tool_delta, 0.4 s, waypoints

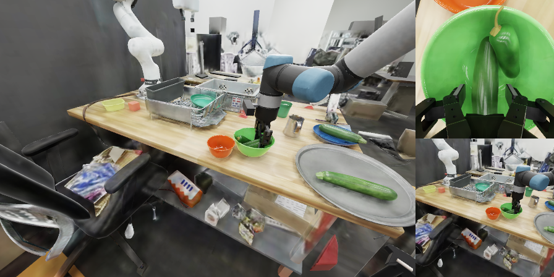R 208 337 503, 0 100 0, 5 0 100, 57. Camera 386, 1 54 84, 100 -2 0

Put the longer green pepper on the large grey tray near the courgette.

R501500499500500501458
